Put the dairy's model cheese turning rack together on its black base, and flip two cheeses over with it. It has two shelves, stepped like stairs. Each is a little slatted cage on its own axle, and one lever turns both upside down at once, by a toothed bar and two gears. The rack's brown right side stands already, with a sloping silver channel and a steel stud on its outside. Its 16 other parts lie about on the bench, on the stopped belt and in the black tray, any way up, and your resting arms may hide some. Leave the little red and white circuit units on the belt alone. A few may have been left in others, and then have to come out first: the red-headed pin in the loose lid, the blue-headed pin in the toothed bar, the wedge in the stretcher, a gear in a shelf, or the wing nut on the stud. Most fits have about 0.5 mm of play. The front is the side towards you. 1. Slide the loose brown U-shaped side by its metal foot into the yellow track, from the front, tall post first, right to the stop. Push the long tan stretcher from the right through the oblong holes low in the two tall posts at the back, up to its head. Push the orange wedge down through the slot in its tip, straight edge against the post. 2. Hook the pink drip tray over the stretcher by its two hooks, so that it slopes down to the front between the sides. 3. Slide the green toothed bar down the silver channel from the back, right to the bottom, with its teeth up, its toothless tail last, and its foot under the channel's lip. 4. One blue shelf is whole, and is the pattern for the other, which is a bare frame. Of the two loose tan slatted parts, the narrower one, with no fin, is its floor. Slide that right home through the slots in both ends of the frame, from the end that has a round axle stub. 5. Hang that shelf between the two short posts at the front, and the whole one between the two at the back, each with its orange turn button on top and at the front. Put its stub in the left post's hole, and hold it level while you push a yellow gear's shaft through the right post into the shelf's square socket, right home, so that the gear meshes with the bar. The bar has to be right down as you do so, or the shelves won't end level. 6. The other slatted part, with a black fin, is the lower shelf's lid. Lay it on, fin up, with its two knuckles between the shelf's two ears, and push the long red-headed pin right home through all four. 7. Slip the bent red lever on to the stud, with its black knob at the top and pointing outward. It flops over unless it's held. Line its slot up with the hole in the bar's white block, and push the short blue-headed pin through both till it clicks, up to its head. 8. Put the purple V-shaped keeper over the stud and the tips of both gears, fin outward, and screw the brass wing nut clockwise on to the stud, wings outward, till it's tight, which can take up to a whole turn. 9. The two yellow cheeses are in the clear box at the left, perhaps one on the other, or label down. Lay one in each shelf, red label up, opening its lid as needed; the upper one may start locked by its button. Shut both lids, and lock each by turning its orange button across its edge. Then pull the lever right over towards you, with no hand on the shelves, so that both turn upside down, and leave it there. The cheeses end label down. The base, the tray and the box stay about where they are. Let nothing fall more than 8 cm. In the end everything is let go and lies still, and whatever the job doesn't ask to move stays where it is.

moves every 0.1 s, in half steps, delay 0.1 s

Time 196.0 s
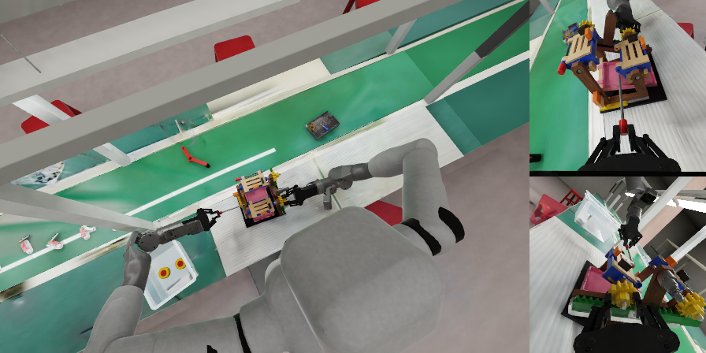C573 R519733293406500466476430567029e614662313 L457730282578547542532527409012e418648193

L506502500
L508502502
L508502502
L508500502
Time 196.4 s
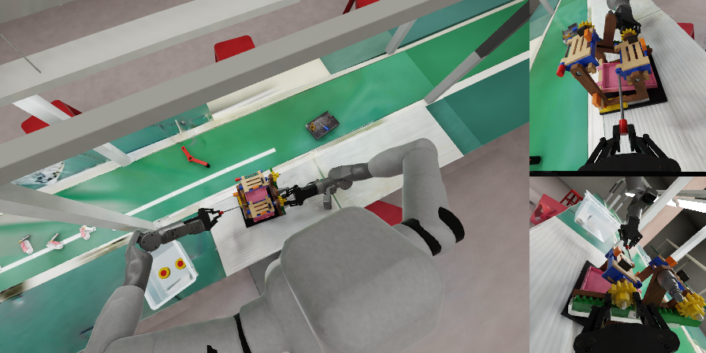C573 R519733293406500466476430567029e614662313 L459730282578547542532527409012e418648193

L508500502
L508500502
L510500503
L510502503
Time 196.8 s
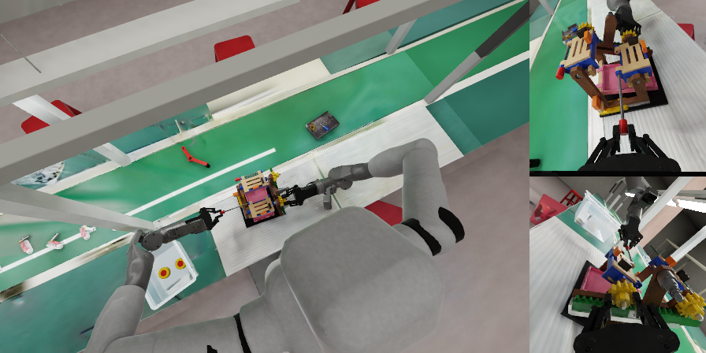C573 R519733293406500466476429567029e614662313 L460730283578547542532527409012e418648193

L508502502
L508500502
L508500502
L508502502
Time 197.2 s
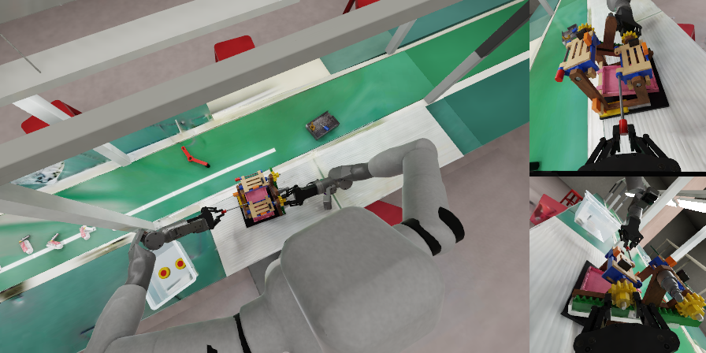C573 R519733293406500466476429567029e614662313 L461730283578547542532527409012e418648193

L510502503
L510500503
L508500502
L508502502
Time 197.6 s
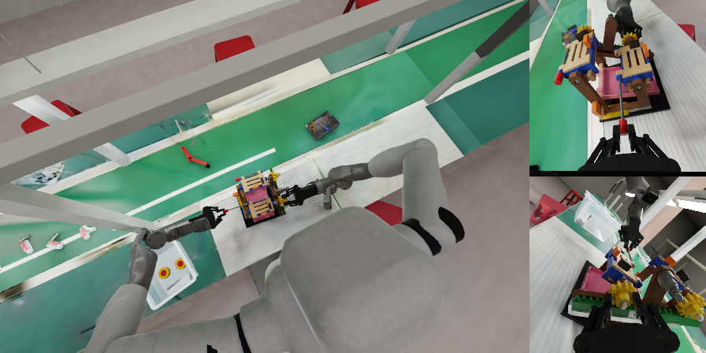C573 R519733293406500466476429567029e614662313 L463730284578547542532527409012e418648193

L510502503
L510500503
L506500500
hold
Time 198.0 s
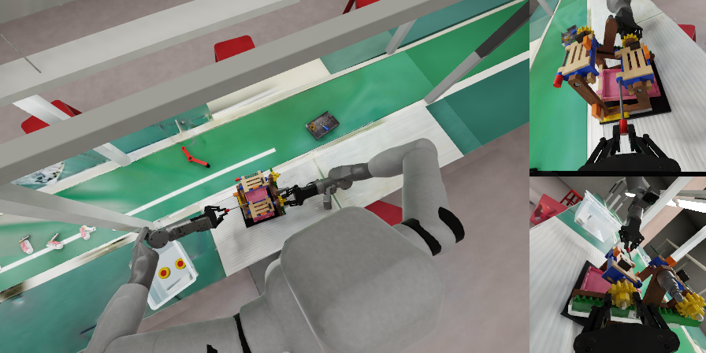C573 R519733293406500466476429567029e614662313 L464730284578547542532527409012e418648193

hold
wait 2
L508502502
L517502505502500501500
L523500507
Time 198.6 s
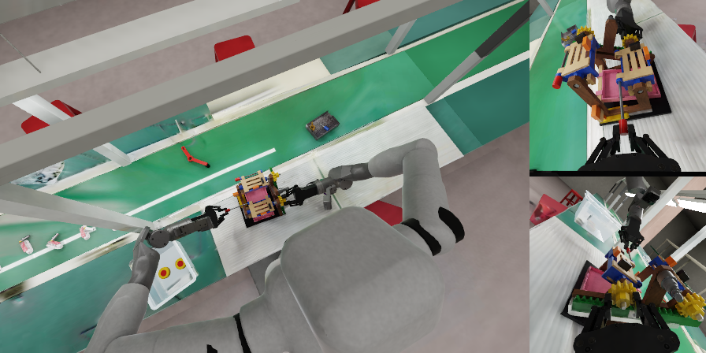C573 R519733293406500466476429567029e614662313 L465730285578547542532527409012e418649193

L523498507503500499500
L523498507504500499500
L523500507
L523500507502500501500
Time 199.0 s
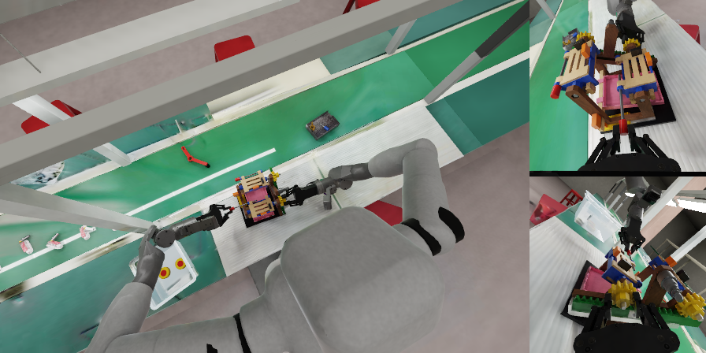C573 R519733293406500466476429567029e614662313 L470730286577546543532530410012e418649194

L523500507504500501500
L523498507
L523498507503500499500
L515500505
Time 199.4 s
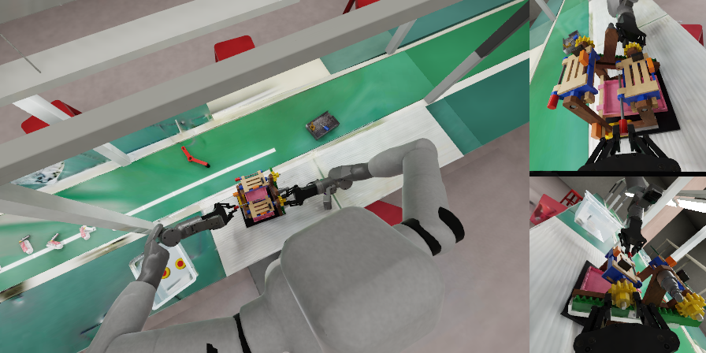C573 R519733293406500466476429567029e614662313 L474730288577546544532532411012e418650194

L506500502
hold
hold
L504500501
L508500502
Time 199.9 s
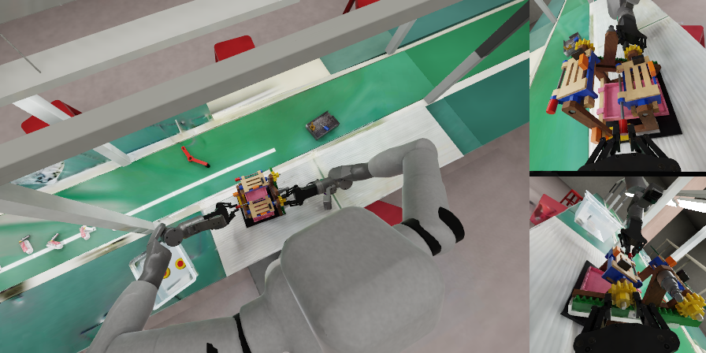C573 R519733293406500466476429567029e614662313 L475730288577545544533532411012e418651195

L508500502
L508500502
L508500502
L510500503
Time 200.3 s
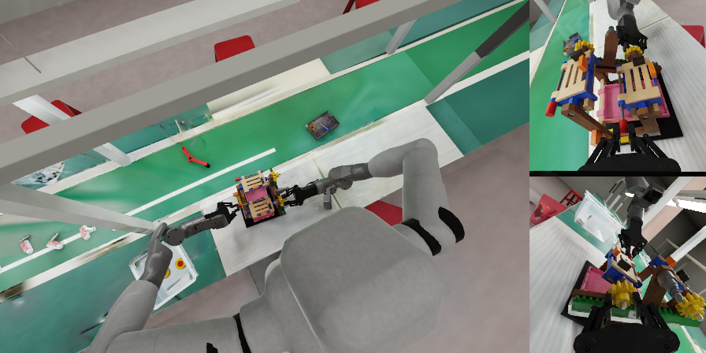C573 R519733293406500466476429567029e614662313 L476730289577545544533532411012e418651195

L510500503
L510500503
L508500502
L508500502
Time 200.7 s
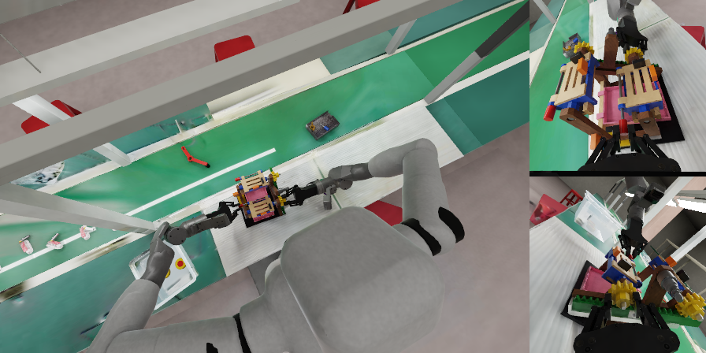C573 R519733293406500466476429567029e614662313 L478730289577545544533532411012e418651195

L508500502
L508500502
L510500503
L510498503
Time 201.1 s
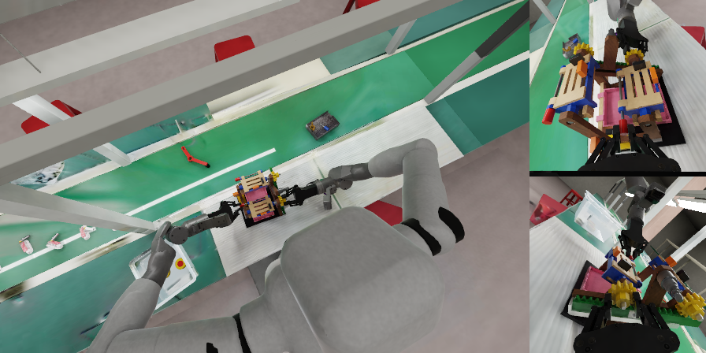C573 R519733293406500466476429567029e614662313 L479730290577545544533532411012e419652196

L508498502
L508500502
L510500503
L510500503
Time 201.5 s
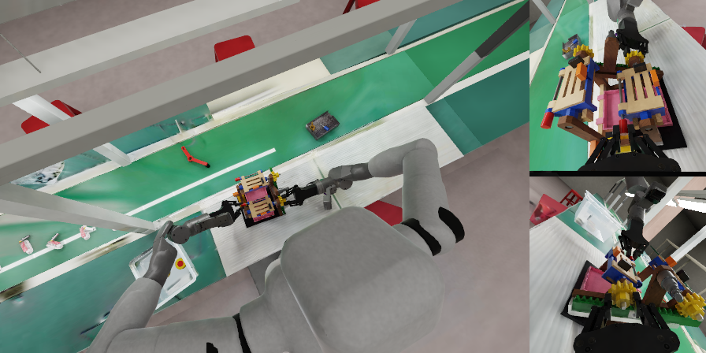C573 R519733293406500466476429567029e614662313 L481730290577545545533532411012e419652196

L508500502
L508500502
L508500502
L506498502
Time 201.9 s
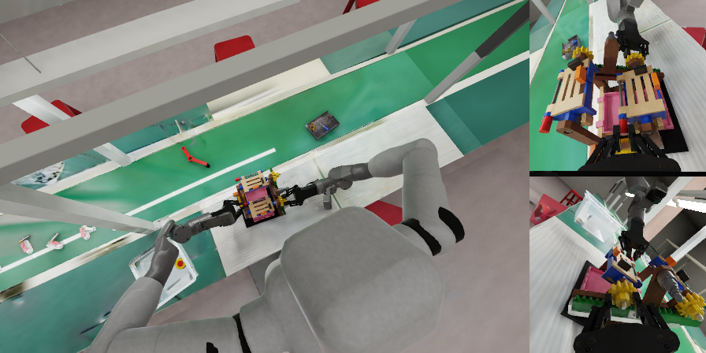C573 R519733293406500466476429567029e614662313 L482730291577545544533532411012e419652196

hold
hold
hold
L500500500500500500514
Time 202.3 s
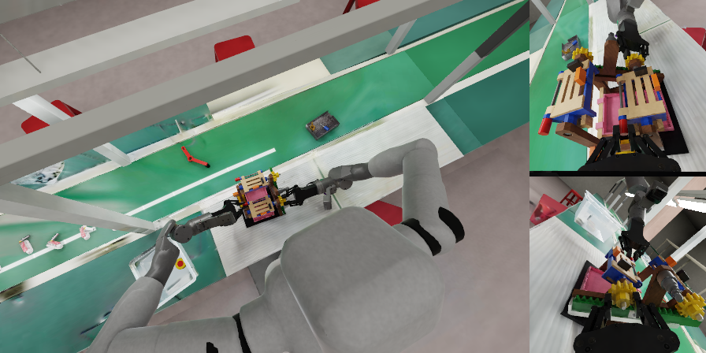C573 R519733293406500466476429567029e614662313 L483730291577545544532532411012e419653196

L500500500500500500507
hold
hold
hold
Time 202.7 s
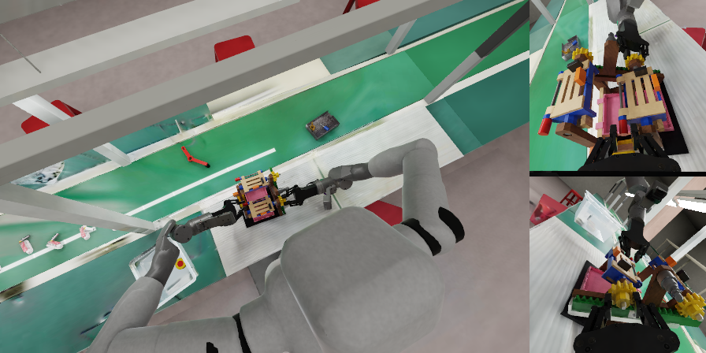C573 R519733293406500466476429567029e614662313 L483730291577545544532532411019e419652196

hold
hold
R519500506 L484490491
R538500514 L470482482
R552506535495508488493 L448486498500504515508
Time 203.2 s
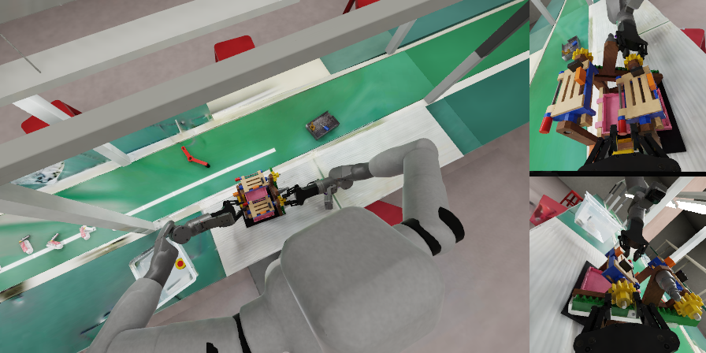C573 R521733294406499466477429567029e616661313 L481729289577545544533531411019e418651196

R553510550493514477493 L435494519499506529508
R556508570489522467495 L425500558499508544506
R552506588485528460500 L420508580496512553500
R554506595482532457500 L426506601497514558500
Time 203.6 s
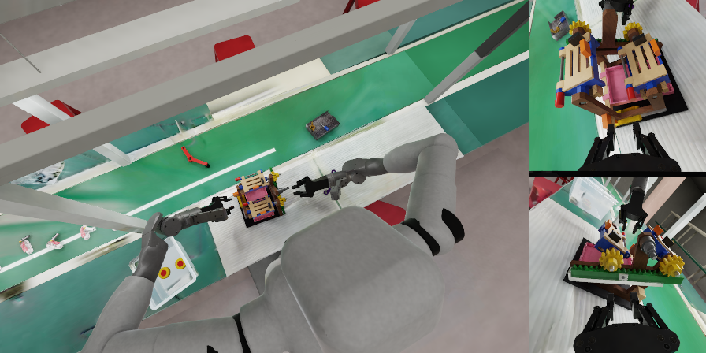C573 R532736306404516478473440575023e624652312 L468731294566565538519535408027e418649199

R554504597482534457500e567434475 L430506604494514559500e508528595
R555502593479534460500e566446462 L437506606491512556500e518528608
R552496596478538464500 L441506607489510555500
R546498592475538465500 L442506603486510557500
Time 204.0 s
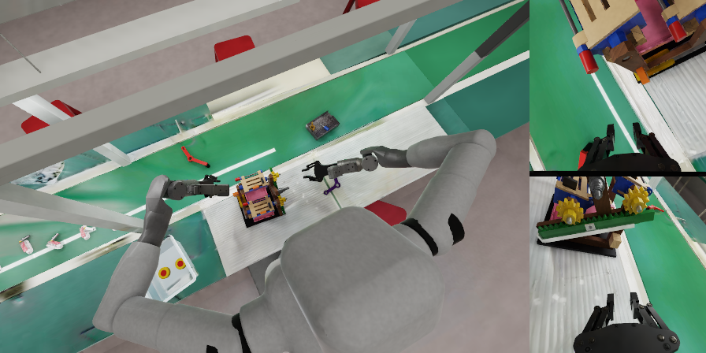C573 R543738326410544498479461590023e635639309 L453734314535590527494531405027e420653219

R547498590473538466500 L442508599484508558500
R546498588474538469500 L445510589486510557500
R546496588474540469500e517486485 L449510582486512557500
R544496587474542471500e509492490 L461510559489514549500
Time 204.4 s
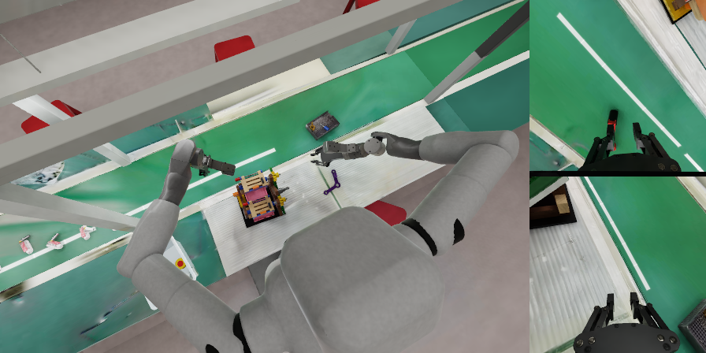C573 R554740345427567510499484599023e640632305 L440737333496599515477514404027e429652244

R543496585475542473500 L473508540494518540500
R547498584475542471500 L478508518495514528500
R544494587477544472500 L488506511496512520500e517480524
R542494587482544471500 L492502504499506510500e509478518
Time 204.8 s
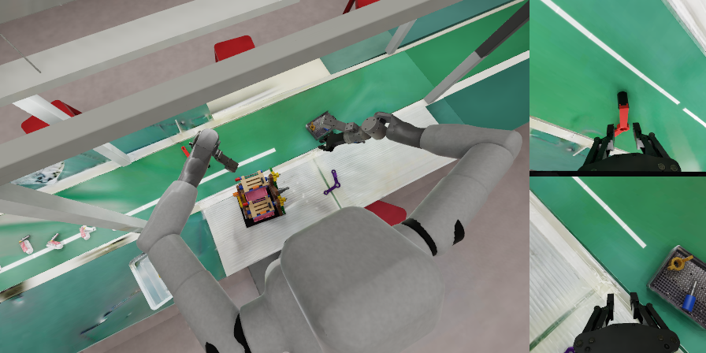C573 R564740361448584515530501595023e639631307 L436739340473595513464502407027e438650256

R544496587484544470500 L493496502
R537494577488538473500 L496498501
R531494567491532476500e462514528
R522496549495524482500e471516520
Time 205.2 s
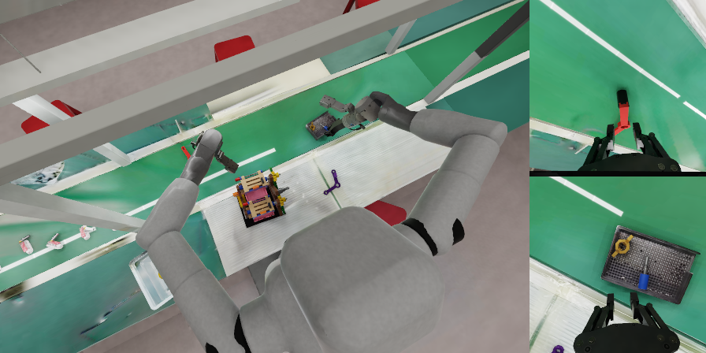C573 R573740377472595517558502581023e631631313 L435739341470594513462501407027e439648258

R515502532495518488500 Le501482509
R511504512495508494500 Le501482509
R505502504 L493494502
R503502499 L497498501
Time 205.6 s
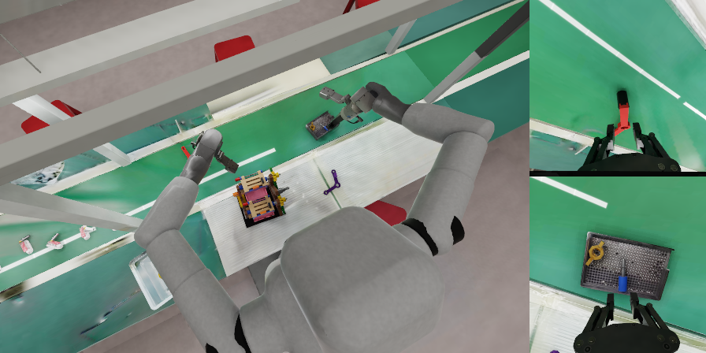C573 R575739383481597517566500575023e627633316 L435739340470594513462501407027e439646259

hold
R503502499
R503502499
R503502499
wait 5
R500508500501504498500
R499514502501506498500
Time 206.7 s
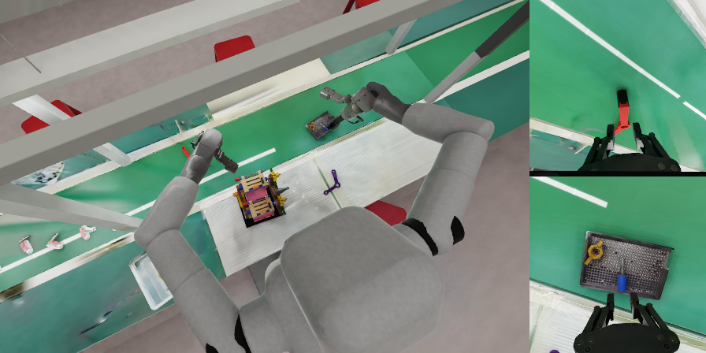C573 R576740383481597517567500575023e627633316 L435739341470594513462501407027e439646259

R497524503500512500500
R498532508500518500500
R496536507500512500500
R493536508
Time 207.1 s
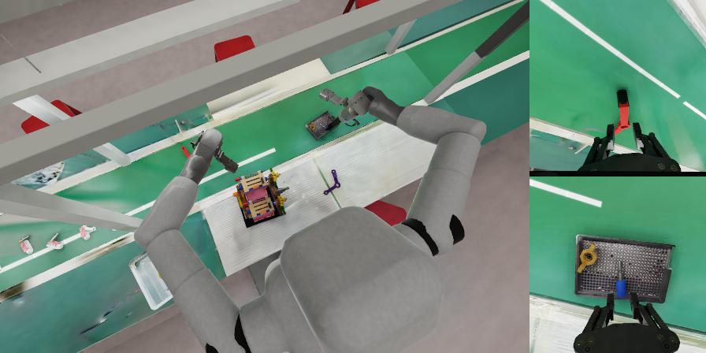C573 R576745384483597518573500568023e625636317 L435739341470594513462501407027e439646259

R496524507
R495514503
R497506501500500500478
R497502501500500500478
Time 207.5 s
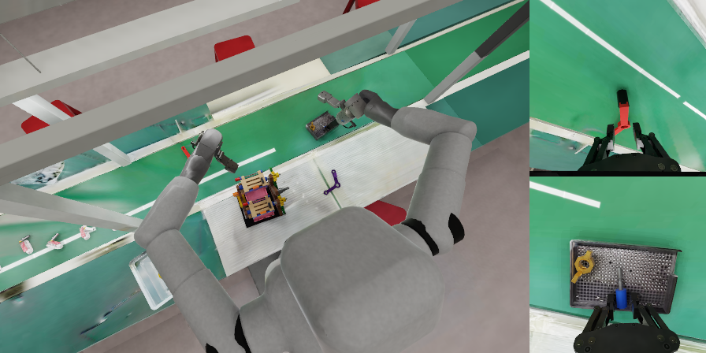C573 R575750385484597518574500568018e622639318 L435739341470594513462501407027e439646259

R499500502500500500488
R499498502500500500488
R500498500500500500488
hold
